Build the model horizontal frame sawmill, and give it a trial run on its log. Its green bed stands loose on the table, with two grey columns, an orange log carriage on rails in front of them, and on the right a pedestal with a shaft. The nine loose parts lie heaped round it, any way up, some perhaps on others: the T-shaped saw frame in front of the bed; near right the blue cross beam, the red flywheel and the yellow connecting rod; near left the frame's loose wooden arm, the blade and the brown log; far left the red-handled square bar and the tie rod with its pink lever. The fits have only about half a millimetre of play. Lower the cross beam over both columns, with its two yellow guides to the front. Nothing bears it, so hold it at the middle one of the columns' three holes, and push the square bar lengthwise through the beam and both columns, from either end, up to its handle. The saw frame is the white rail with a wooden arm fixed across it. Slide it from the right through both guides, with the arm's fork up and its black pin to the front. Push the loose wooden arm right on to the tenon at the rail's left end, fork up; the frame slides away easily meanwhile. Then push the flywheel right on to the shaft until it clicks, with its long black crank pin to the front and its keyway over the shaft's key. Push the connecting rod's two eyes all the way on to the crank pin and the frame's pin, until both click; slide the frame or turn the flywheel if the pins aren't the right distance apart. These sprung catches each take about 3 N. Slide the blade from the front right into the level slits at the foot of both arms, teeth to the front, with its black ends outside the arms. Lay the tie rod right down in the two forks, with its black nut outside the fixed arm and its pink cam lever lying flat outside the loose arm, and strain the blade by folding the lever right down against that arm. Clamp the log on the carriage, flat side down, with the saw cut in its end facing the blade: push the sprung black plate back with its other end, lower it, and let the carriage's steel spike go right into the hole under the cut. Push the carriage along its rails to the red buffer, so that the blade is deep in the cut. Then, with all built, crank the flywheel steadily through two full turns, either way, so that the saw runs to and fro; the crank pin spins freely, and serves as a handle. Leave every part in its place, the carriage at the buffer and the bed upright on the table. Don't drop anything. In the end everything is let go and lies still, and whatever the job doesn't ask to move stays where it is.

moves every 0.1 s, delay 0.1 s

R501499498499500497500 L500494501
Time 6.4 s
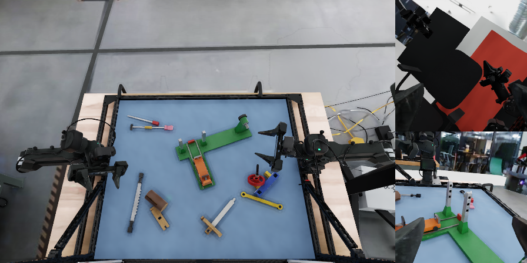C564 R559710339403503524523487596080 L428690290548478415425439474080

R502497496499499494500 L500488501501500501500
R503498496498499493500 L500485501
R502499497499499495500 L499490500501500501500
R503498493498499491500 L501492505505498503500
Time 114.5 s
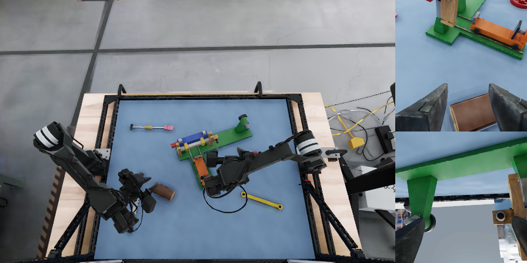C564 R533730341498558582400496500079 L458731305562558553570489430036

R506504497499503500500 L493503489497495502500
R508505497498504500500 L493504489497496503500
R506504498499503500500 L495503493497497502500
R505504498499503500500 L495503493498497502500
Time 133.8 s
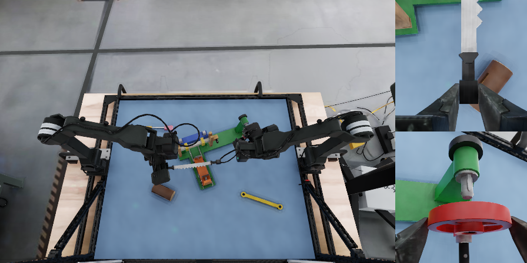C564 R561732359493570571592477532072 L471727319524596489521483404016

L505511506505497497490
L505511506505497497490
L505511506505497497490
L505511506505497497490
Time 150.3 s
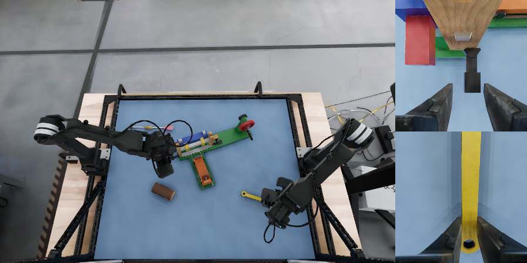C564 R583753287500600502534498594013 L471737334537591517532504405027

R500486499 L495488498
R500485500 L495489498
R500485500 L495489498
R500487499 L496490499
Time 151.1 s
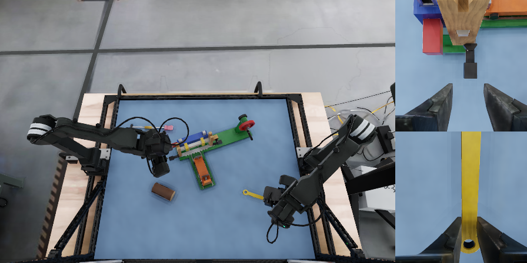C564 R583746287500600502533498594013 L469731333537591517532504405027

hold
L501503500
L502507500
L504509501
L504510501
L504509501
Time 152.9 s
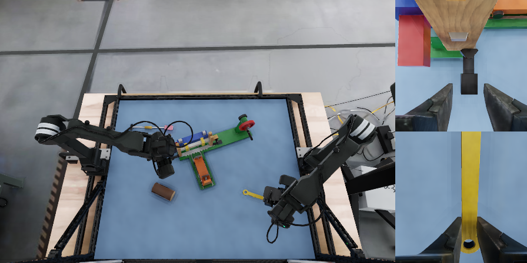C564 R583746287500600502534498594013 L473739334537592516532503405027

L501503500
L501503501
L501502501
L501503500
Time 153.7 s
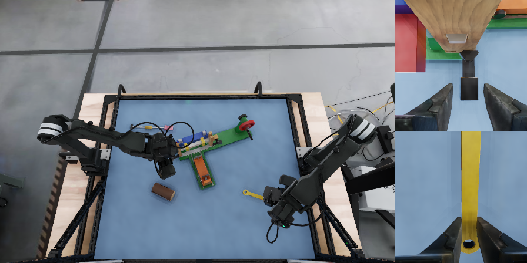C564 R583746287500600502534498594013 L474741334537592516532503405027

L501502501
L501503500
L501502500
hold
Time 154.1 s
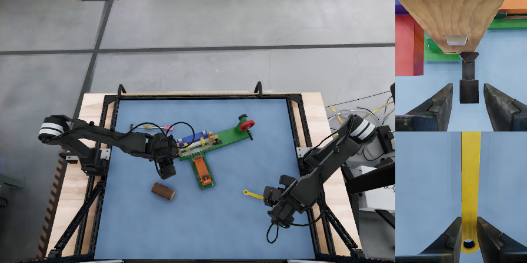C564 R583746287500600502534498594013 L474742334537591516532503405027

hold
hold
L500500500500500500472
L500500500500500500472
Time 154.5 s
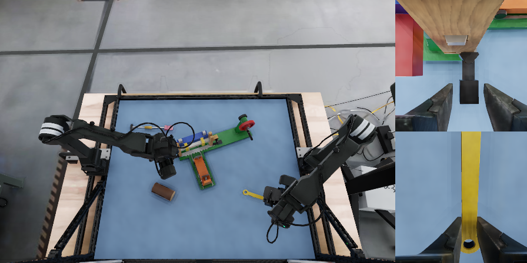C564 R583746287500600502534498594013 L474742334537592516532503405022

L500500500500500500484
L500500499500500500485
L500500500500500500485
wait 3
L499500501
hold
L499500501
hold
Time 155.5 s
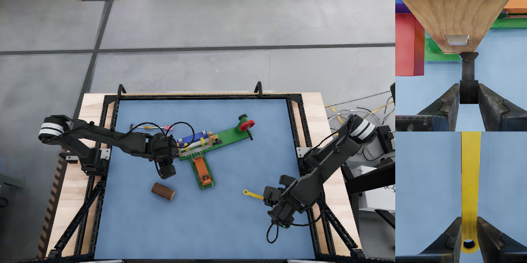C564 R583746287500600502534498594013 L474742334537592516532503405016

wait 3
L500500501500500500514
L500500501500500500513
L500500500500500500511
hold
hold
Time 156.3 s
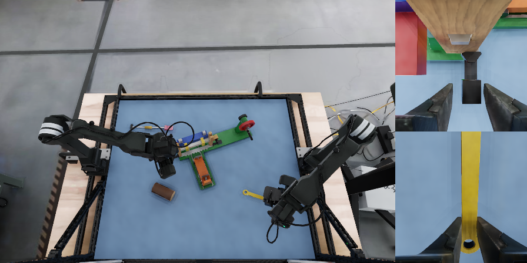C564 R583746287500600502534498594013 L474742334537592516532503405027

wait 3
L500500500
L498496500
L497492499
L496489498
L495487498
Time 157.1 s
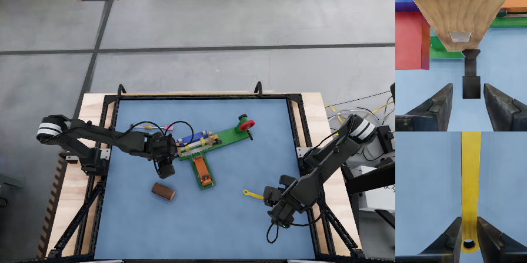C564 R583746287500600502534498594013 L473740334537592516532503405027

L494486498
L494487498
L495487498
L495486498
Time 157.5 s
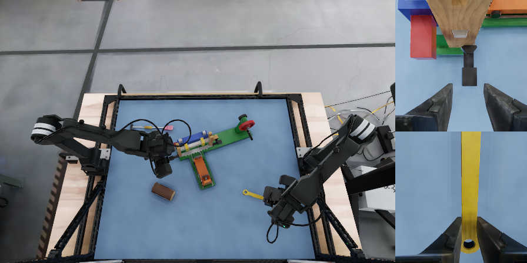C564 R583746287500600502534498594013 L471735333537592516532503405027

L494486497
L497492499
L500497500
L500499500
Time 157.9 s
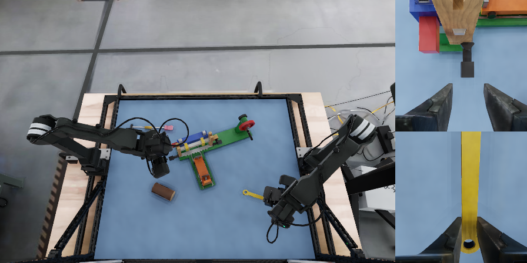C564 R583746287500600502534498594013 L469731332537592516532503405027

L500500500
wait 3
L498500505500501503500
L495500519501503511500
L488500532500506519500
L483499538498508523500
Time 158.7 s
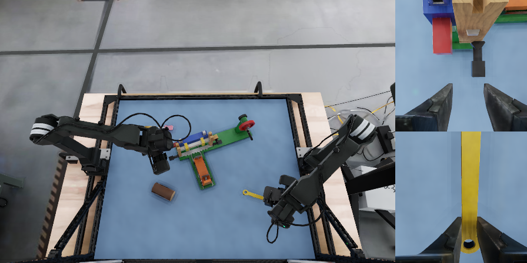C564 R583746287500600502534498594013 L468730337528595515529506405027

L482498534495507521500
L487497522495505514500
L494498509497502505500
hold
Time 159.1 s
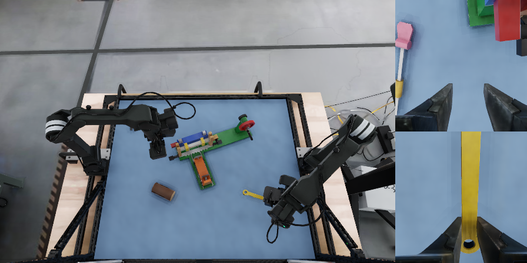C564 R583746287500600502534498594013 L462729349506599508520507402027

hold
hold
hold
L499502504501501503500
L496508516502502509500
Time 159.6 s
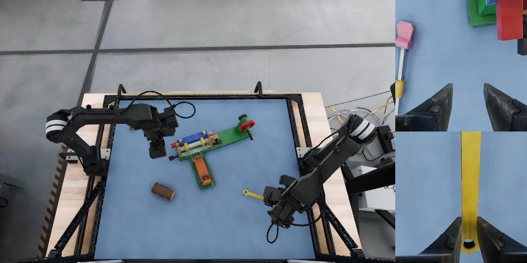C564 R583746287500600502534498594013 L462730349505600507519506402027

L492515530502504517500
L486521542501507524500
L482524547498509527500
L478525547495509527500
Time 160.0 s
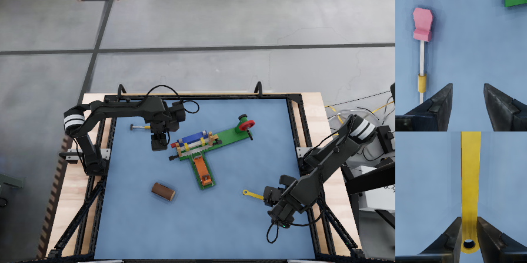C564 R583746287500600502534498594013 L458736361482598508510510401027

L476523542493508525500
L479519533493507520500
L485511520495505513500
L494504508498502505500
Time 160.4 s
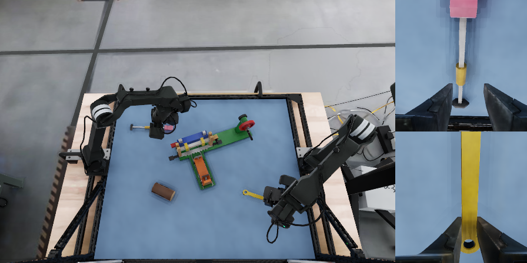C564 R583746287500600502534498594013 L449744376454589503497502400027

L499501502
hold
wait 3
L498504500
L496507500
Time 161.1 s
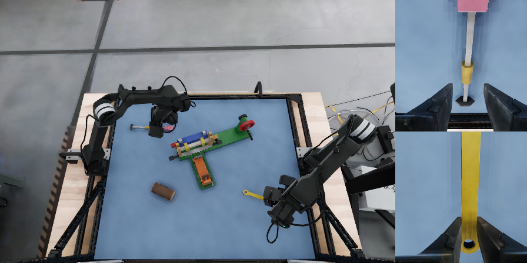C564 R583746287500600502534498594013 L448746377451587503496501400027

L496507500
L496506500
L496506500499501501500
L496506501
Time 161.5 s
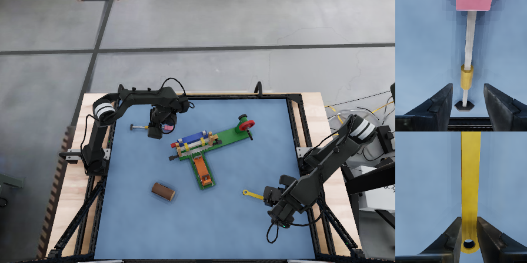C564 R583746287500600502534498594013 L447748377451587502496500400027

L497505500
L497505500
L498503500
L498503501
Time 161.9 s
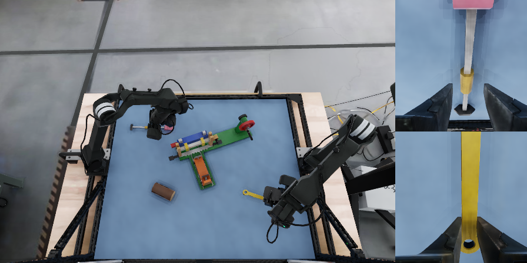C564 R583746287500600502534498594013 L446750377451587502496500400027

L498503501
L498503501
L499503500
L498503500
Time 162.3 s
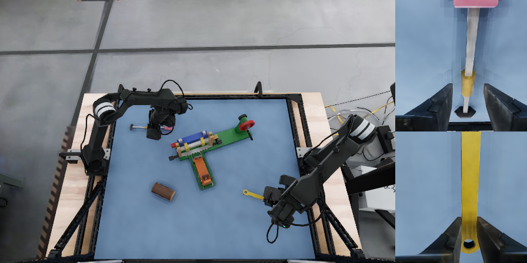C564 R583746287500600502534498594013 L445751378451587502496500400027

L498503500
L498502500
L499502500
hold
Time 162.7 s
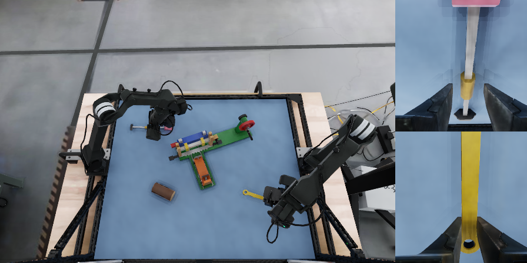C564 R583746287500600502534498594013 L444752377451587502496500400027

L499501500
L499502501
L498503500
L498502500
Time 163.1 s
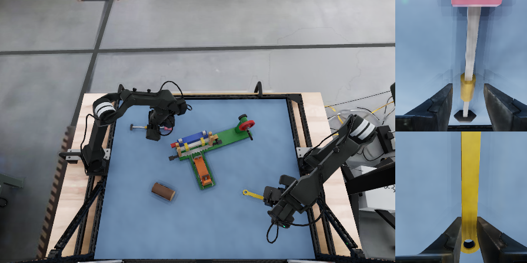C564 R583746287500600502534498594013 L444753377451587502496500400027

L498502501
L499502501
L499502500
hold
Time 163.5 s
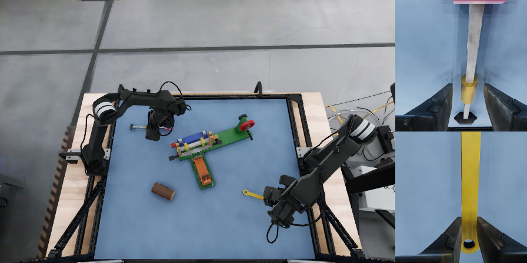C564 R583746287500600502534498594013 L443754378451587502496500400027

hold
hold
hold
L500500500500500500472
L500500500500500500472
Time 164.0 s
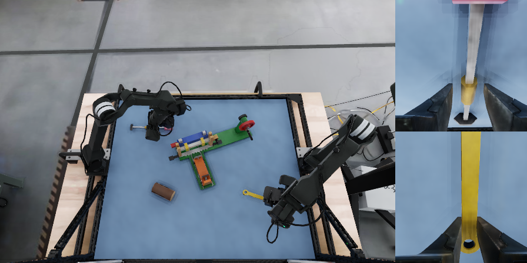C564 R583746287500600502534498594013 L443754378451587502496500400016

L500500500500500500484
L500500500500500500488
L500500500500500500488
L500500500500500500488
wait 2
L500498500
L499497500
L500492500
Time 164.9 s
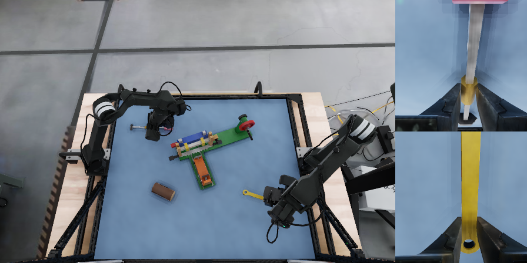C564 R583746287500600502534498594013 L443754377451587502496500400013

L500487500
L500484501
L500488500
L500488500
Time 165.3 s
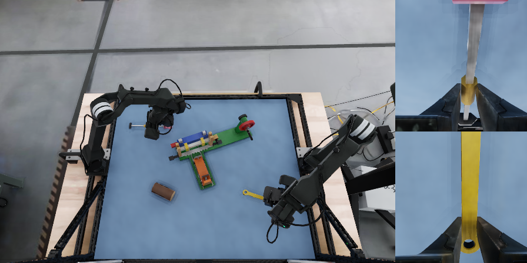C564 R583746287500600502534498594013 L443749377451587502496500400013

L501486500
L501484501
L501486501
L500493500
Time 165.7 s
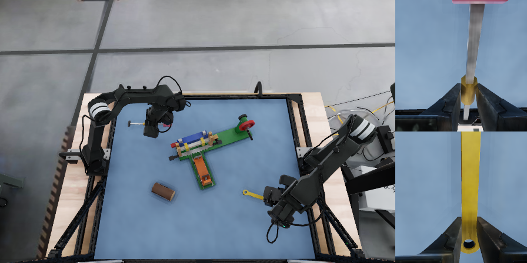C564 R583746287500600502534498594013 L443744378451587502496500400013

L500498500
hold
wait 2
L503498500500502499490
L509491500501508498490
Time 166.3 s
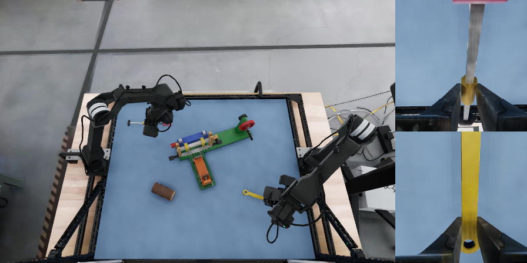C564 R583746287500600502534498594013 L443743378451587502495500400013

L518483500501516496490
L526474499502524494490
L533465496503531493490
L536458492504535493490
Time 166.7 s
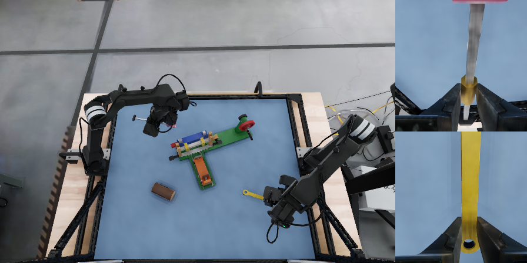C564 R583746287500600502534498594013 L453734377461590518465504406013

L537453488505538494490
L535448483506540495490
L533445479508540495490
L528445476508538496490
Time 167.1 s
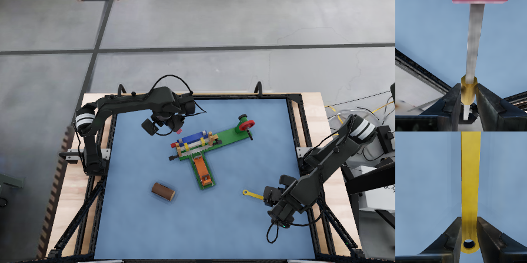C564 R583746287500600502534498594013 L467713371485590540422514439013

L522447476509534496490
L516452477509530497490
L511459480508525498490
L507469484506518498490
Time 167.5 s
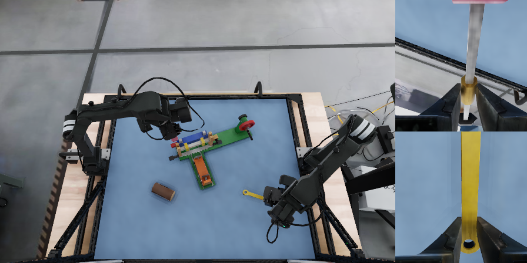C564 R583746287500600502534498594013 L474696362507586551405522476013

L503481491504511499490
L501492497502504499490
hold
hold
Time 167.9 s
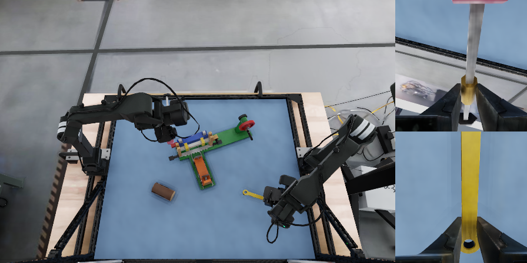C564 R583746287500600502534498594013 L476690359515583553403524490013

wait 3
L501501500500501500490
L503503499499504502490
L506506497499507503490
L509509495499511504490
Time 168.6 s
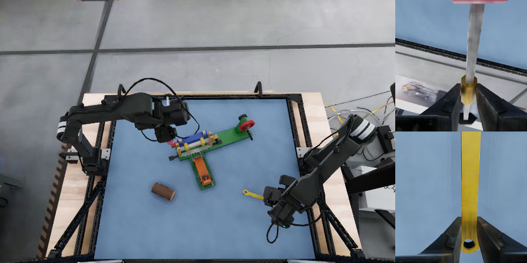C564 R583746287500600502534498594013 L476690359516584552403522494013

L512512494499515505490
L514513494499519506490
L515515492499521506490
L517516491500523506490
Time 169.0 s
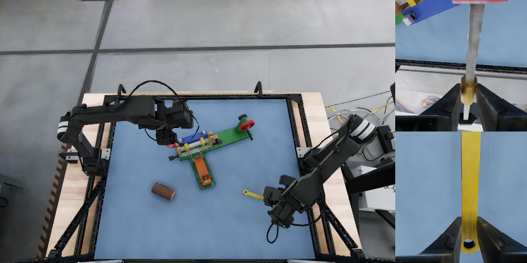C564 R583746287500600502534498594013 L481695357521586546402516514013

L518516490500525505490
L518517490501526505490
L518516490502527505490
L518516489502527504490
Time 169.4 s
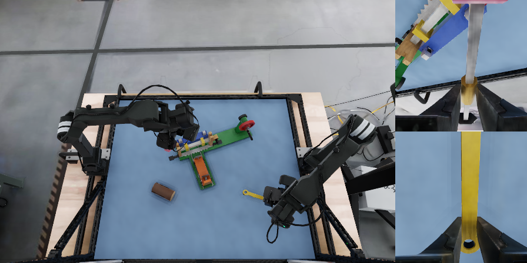C564 R583746287500600502534498594013 L488701353530588537412510547013

L517515489503527503490
L516515489504527502490
L515513490504526502490
L513511490504524501490
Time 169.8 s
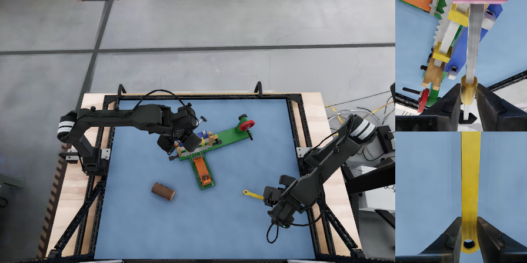C564 R583746287500600502534498594013 L494707349539588528436504577013

L511509491504521500490
L510509493504518500490
L508506495504515500490
L506504496503511500490
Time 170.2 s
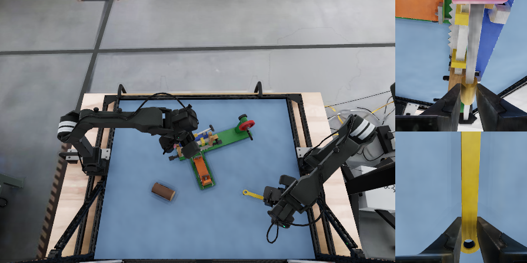C564 R583746287500600502534498594013 L498711346545587520460500592013

L503504497501506500490
L501502498
hold
hold
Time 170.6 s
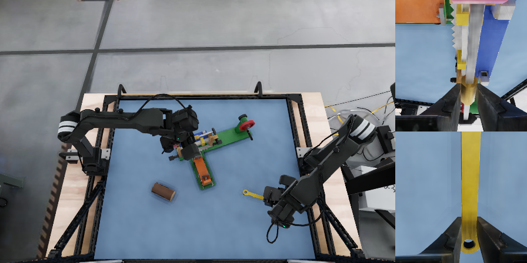C564 R583746287500600502534498594013 L499712345547587518467499594013

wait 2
L500503500
L500504500
L499507500
L500507500501500500490
L500505500
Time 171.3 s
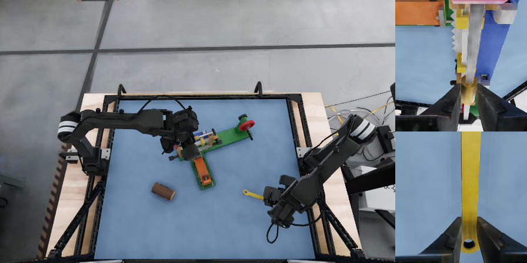C564 R583746287500600502534498594013 L499714345547587518467499594013

L500504500
L500505500
L500504500
L500503500
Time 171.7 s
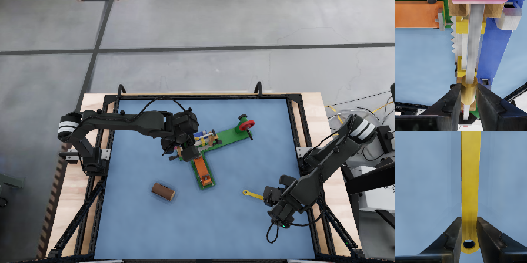C564 R583746287500600502534498594013 L499716345547587518467498594013

L500504500
L500505500
L500504500
L500504500
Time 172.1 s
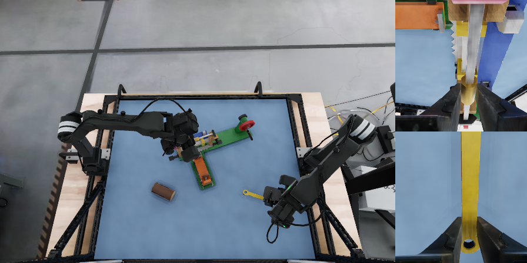C564 R583746287500600502534498594013 L499717345547586518467498594013

L500504500
L500503501
L500503500
L500503500
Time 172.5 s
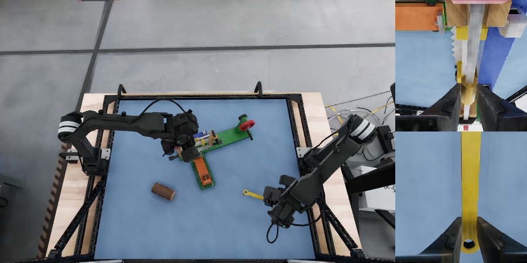C564 R583746287500600502534498594013 L499718345547586518467498594013

L500503500
L500503501
L500503500
L500503500
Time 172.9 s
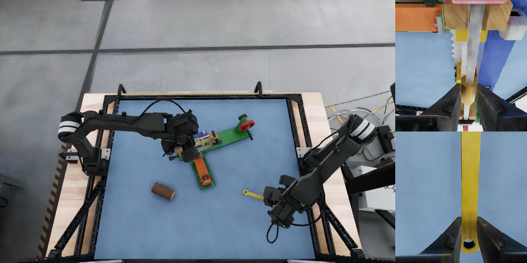C564 R583746287500600502534498594013 L499719345547586518467498594013

L500504500
L500503500
L500504500
L500503500
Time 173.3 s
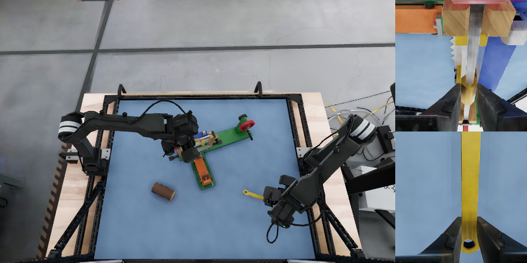C564 R583746287500600502534498594013 L499720345547586518467498594013

hold
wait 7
R497499502498500501490 L500500500500501501519
R494497503497499502490 L500500500500500500519
R493497504496499503490 L499499500500500500516
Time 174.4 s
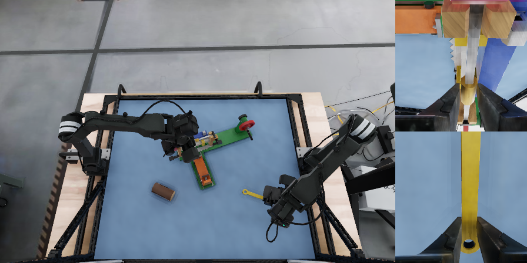C564 R582745287499600500534500594013 L499721345547587518467498594021

R493497504496498503490 L499497499
R493497505496499503490 L497492499
R493496504496499503490 L494488498
R495498503497499502490 L495490497
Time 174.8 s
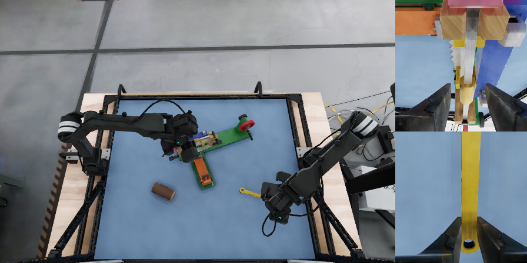C564 R579744289495600495532507595013 L498719345546587518467498594030

R495498503497499503490 L497490497499499499500
R494497504496499503490 L498489496498498499500
R492496505495499504490 L497487495498497499500
R491496505495498504490 L497486495498497498500
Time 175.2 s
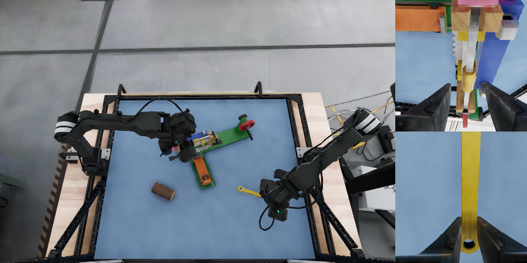C564 R577743290491599489531513594013 L497715344547587518466499594030

R493497505496498503490 L501488494496495497500
R495497504497499502490 L504488493494493496500
R495497503497499503490 L506488492493491496500
R495498503497499503490 L507490491493491496500
